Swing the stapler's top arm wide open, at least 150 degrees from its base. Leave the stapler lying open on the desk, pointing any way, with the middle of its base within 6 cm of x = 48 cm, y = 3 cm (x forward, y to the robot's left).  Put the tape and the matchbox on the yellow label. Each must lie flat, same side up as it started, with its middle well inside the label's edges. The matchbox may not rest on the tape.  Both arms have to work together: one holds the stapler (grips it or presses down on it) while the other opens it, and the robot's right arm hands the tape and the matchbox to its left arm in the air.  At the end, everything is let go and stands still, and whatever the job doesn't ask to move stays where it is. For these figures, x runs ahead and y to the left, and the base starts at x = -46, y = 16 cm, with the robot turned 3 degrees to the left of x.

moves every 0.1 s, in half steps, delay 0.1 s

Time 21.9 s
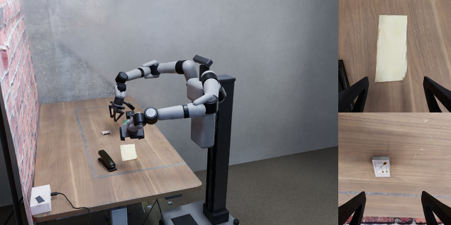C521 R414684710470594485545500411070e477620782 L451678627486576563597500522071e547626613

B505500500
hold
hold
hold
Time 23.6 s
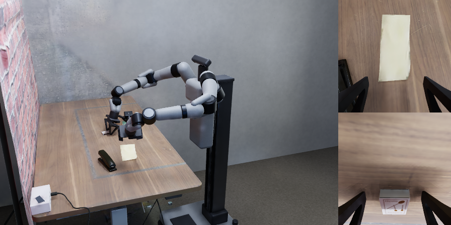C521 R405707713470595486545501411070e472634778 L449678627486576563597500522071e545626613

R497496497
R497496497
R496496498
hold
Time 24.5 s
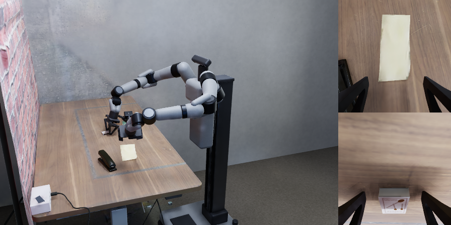C521 R405707713470594486544501410064e472634778 L449678627486576563597500522071e545626613

R499498497500500500466
R501498498500500500487
R500498500500500500491
R499498502500500500491
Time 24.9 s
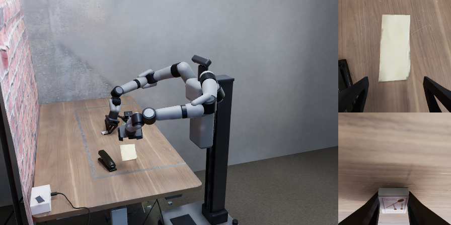C521 R405707712470594485544500410033e472634778 L449678627486576563597500522071e545626613

R499498502500500500491
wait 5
R500484500 L500498506500504500495
R500468500 L500496515502506501495
R516444494500496500490 L503494534504514500500
R525424491501490503490 L507492546504520500500
R559432473501478503490 L507486566508528501500
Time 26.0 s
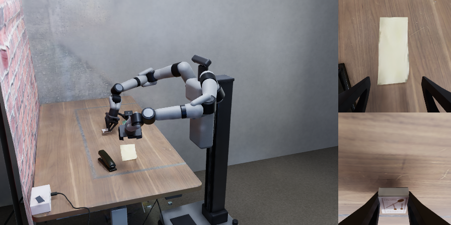C521 R406700711470594484545499411033e472631779 L449678630489576564598499518067e544626613

R584458464503468499490 L508484575511532500500
R607478456503462497490 L510484576509534499500
R610482455501462498490 L507484577509534499500
R616484451501460498490 L507482577511532500500
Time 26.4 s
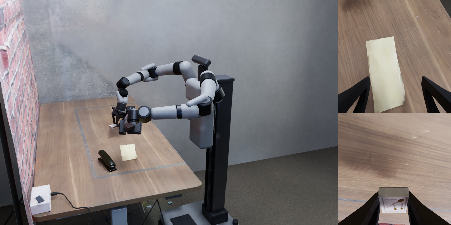C521 R419691704473594479561500420033e475625782 L451676641501573569600498500067e541628614

R610478450500460500490 L507482577511532500500e467498517
R611482451502460501490 L509484573509532499500e464496518
R613482452502460501490 L509484571507532499500
R604482454502462501490 L505482561508526501500
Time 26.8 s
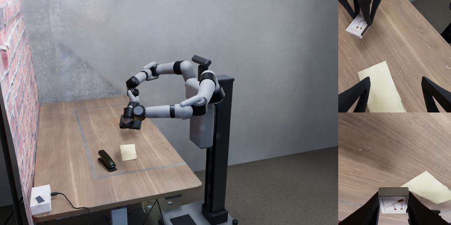C521 R444687693481594471582499442033e476623782 L453674658519567572597498476067e534629617

R595484455502464501490 L503486549506522500500
R567490469502476501490 L503490529504514500500e479490515
R544494482502484501490 L501492518503510499500e486482514
R519498495502492501490 L500494506
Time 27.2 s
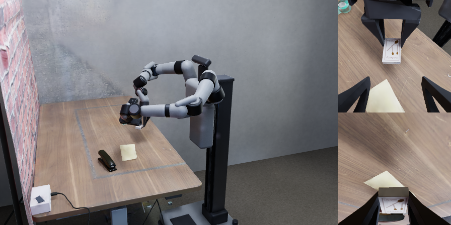C521 R459684685487594468591499460033e475622779 L454672666529564571593499464067e529630619

R511502500 L499492502
R508502501 L502496501
R506502500
R506502500
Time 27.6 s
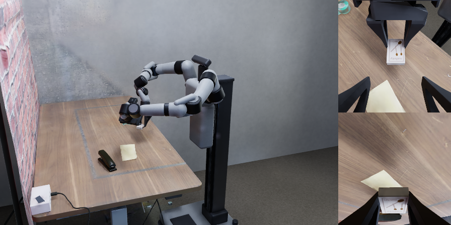C521 R461684685487594468592499461033e474622779 L453671667529564571593499463067e528628620

R506502500
R506502502
R506502502
hold
hold
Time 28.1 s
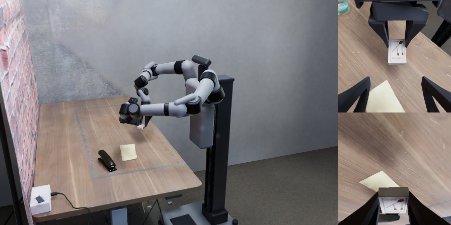C521 R461684685488594468593499462033e474622779 L453671667529564571593499462067e528628620

hold
L503506508
L508512516
L516530535502498501500
L520542545
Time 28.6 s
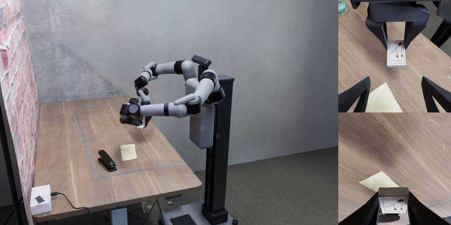C521 R462684685488594468593499462033e474622779 L455673669530564571592499461067e529629620

L523546544e509494499
L521546539e504494502
L512528529
L502508522
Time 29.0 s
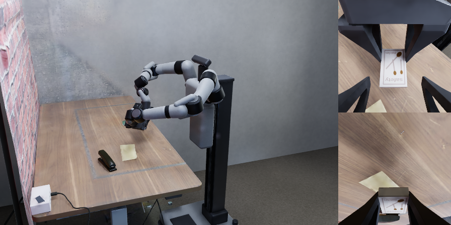C521 R462684685488594468593499462033e474622779 L459682678530563571593498462067e530629620

L500506511
L502506505
L499502502
L499502502
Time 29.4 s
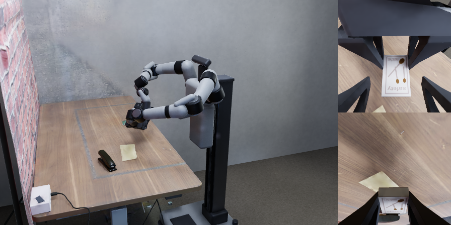C521 R462684685488594468593499462033e474622779 L460683680530563572593499462067e530629620

hold
hold
hold
hold
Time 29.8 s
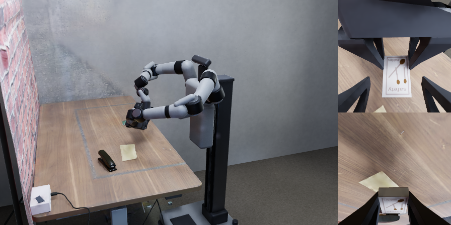C521 R462684685488594468593499462033e474622779 L460683680529563572593500462067e530629620

hold
hold
L500504500499498502460
L503508499499498502460
L503506497500500500471
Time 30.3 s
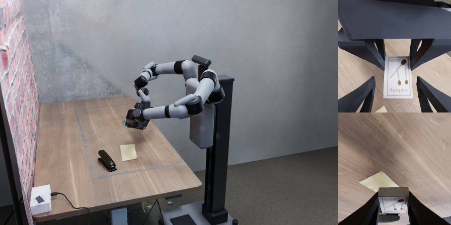C521 R461684685487594468593500462033e474622779 L460683681528564571593501463044e530629620

L500502496500500500491
L500502496501500498491
L502502496501500498491
L500502496
L500502496
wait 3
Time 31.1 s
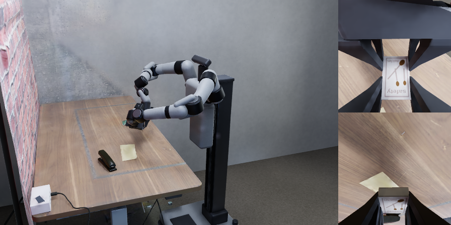C521 R461685685487594468593500462033e474622779 L460684681529564572593500463033e530629620

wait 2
R500496500500500500540
R500496500500500500540
R504482510500500500540
R508468523500500500526 L502494505
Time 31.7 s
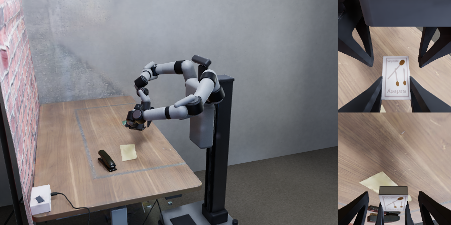C521 R461684685487594468593500462062e474622779 L460685680528564572593500464033e530630620

R503456549500506500513 L498494495
R494450567499510502505 L495494485
R478470588501518503500 L482500464499492502490e499490502
R467492601502524501500 L473506452499486502490e500494500
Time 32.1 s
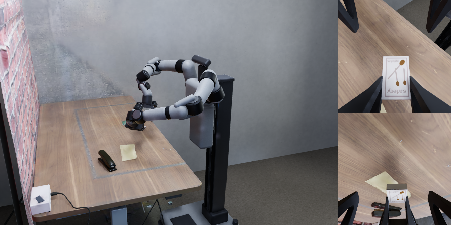C521 R463677694488594468591498459087e482615787 L459685677528564572593500464033e530630620

R458510610502530501500 L463514450500474500490
R453520613502532501500 L455514457503468503490
R457522614502532501500 L454522459504462502490
R455520613500532500500 L455528457503458499490
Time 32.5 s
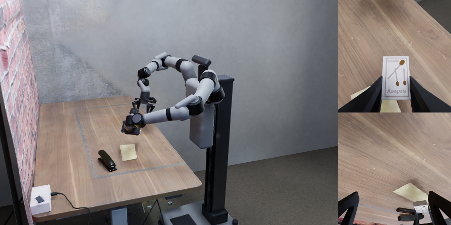C521 R457678715482594472583499444087e495609799 L452688668515565575598501479033e531630620

R457520614500532500500 L456526460502460501490
R457522614502532501500 L455526462502462501490
R458522615502532501500 L465532470500470500490
R458524617502534501500 L474536478502476501490
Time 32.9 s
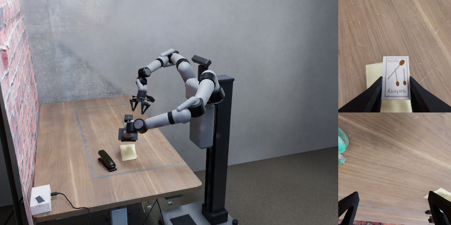C521 R448681735476594475570499428087e507604805 L444694660496565576600500505033e532632619

R461522609502530501500 L486536492502488501490
R465520600503528499500 L494538500
R474514574502520501500 L493526506
R484512550500514500500 L492514508
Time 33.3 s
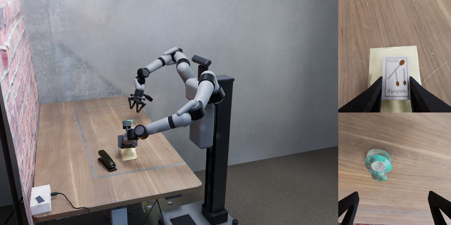C521 R441685754472594481555499416087e514601806 L442702657491564576599499513033e531636619

R493508523 L491504505
R495504513 L492500503
R497502507 L492498503
R498502506 L492496503
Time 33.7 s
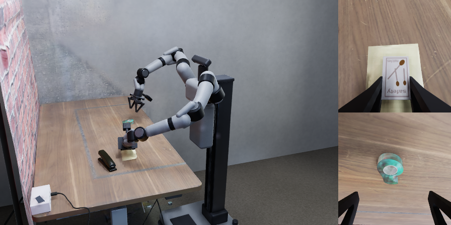C521 R440686758472594481552499414087e514601806 L442704657491564576599499513033e531637619

R498502506 L494496504
R498502506 L494496504
R500502506 L494496504
R500502504 L496496505
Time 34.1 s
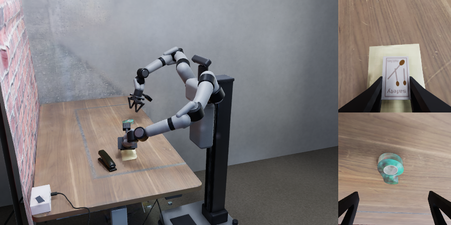C521 R440686758472594481552499414087e514601806 L442704657490564576599499513033e531637619

L497496503
hold
hold
R496510500 L499498502500500500524
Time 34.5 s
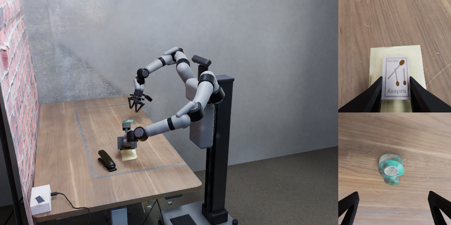C521 R440686759472594482551499414087e514601806 L441704658490564576599500513034e530637619

R492522499502498501500 L500498500500498500524
R486546496 L500498500500498500518
R481560488500496500500 L503498499
R481568488 L503478488
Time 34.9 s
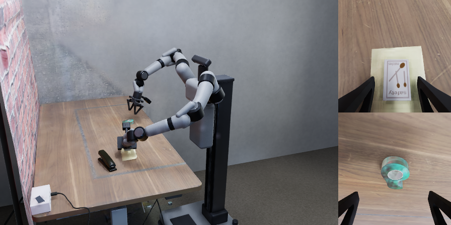C521 R437691759470594482552500414087e511603806 L441704658489564576599501514055e531637619

R484564487 L504458480
R486550486 L510426476498506499500
R490538487 L512402477498512499500
R493524491 L514396493500520500500
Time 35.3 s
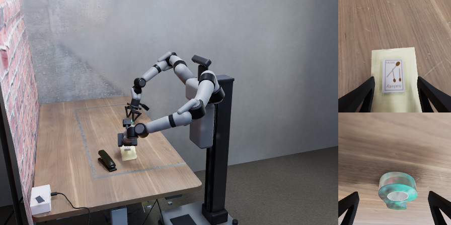C521 R434703758471594482552500415087e504609805 L443695655492564576599500511055e532633618

R497514492 L517406507500524500500
R498506495 L515440515500520500500
R498504495 L510462513500512500500
R499502497 L506482507502506501500
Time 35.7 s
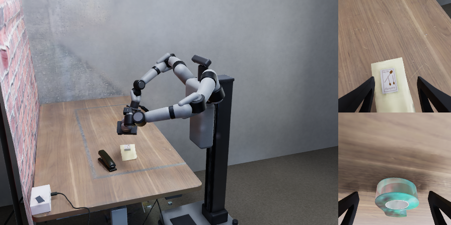C521 R433706757471594482552500415087e502611805 L445681656502565576600500498055e533627619

R500500496 L503490503
R500500496 L501494503
R500500496 L502494501
R500500496 L502496501
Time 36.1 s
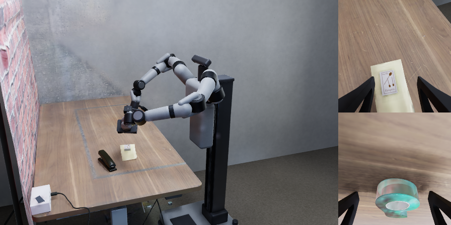C521 R433706757471594482552500415087e502611805 L446680656503564576600500496055e533626619

L502496501
L502496501
hold
R500498496500498500460
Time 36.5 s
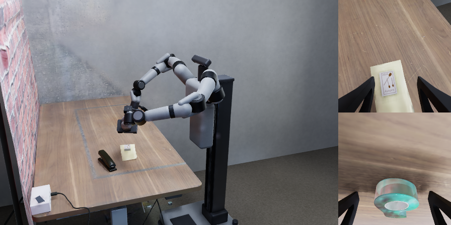C521 R433706757471594482552500415087e502611805 L446679657503564577600500496055e533626619

R499498491500498500460
R501498492500500500466
R500498496500500500487
R501496498500500500491
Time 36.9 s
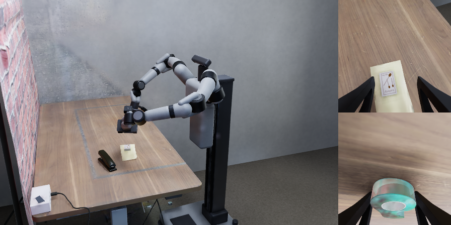C521 R433706756471594482553500415051e502611805 L446679657503564577600500496055e533626619

R501496498500500500491
R501496498500500500491
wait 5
R500484500 L501498503500502500509
R500468500 L501496503498502499509
R508444486501496498490 L502494505500506500506
R508424475500492500490 L503492508500508500500
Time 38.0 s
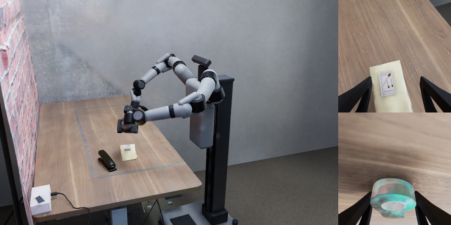C521 R435704755473595482553499415051e502610805 L446679657504564577600500495062e533626619

R517430440498484504490 L504490510500510500500
R530452417499478502490 L507490514498512499500
R545472397500472500490 L507486514498516499500
R543476386500470500490 L509482515497518501500
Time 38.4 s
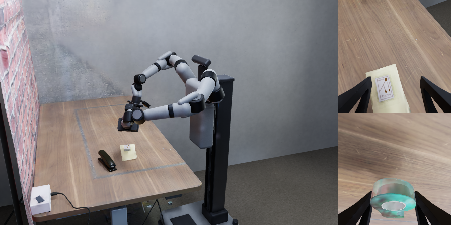C521 R439694744475595480562500421051e503608804 L448677659511563577599499487063e532626619

R544476384497470501490 L508482516499518502500
R545476382497470501490 L510484517497518501500
R547476383500470500490 L510484517498518499500e483486515
R546476380499468502490 L509486515498518499500e483484515
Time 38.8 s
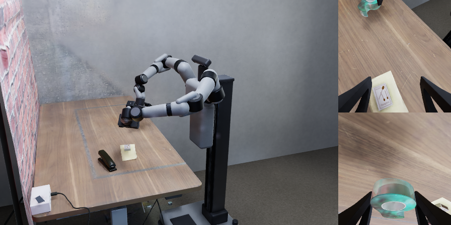C521 R449690722480595475576499435051e494613800 L451674662520563575597500475063e530625620

R546476380497468501490 L507488514498516499500
R547478383497468501490e441512434 L507490514500514500500
R543480392498472499490e445506429 L506492511500510500500
R541480402500474500490 L503494508500506500500
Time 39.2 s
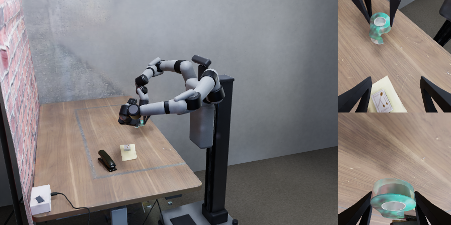C521 R458687699485594470588499452051e483617790 L453672664528564572594499465063e528624622

R529484432499482502490 L500494504
R518490456499488502490 L498494506e494484510
R507496483 L498494504e494484510
R500498496 L497498503
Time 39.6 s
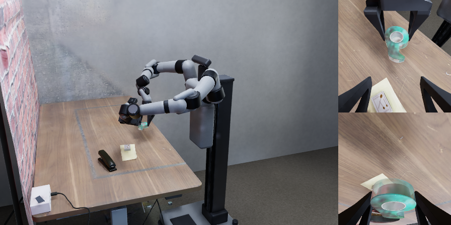C521 R463684687487594468592499462051e476619781 L453671665529563572593499463063e527623623

R499500502 L497498503
hold
hold
hold
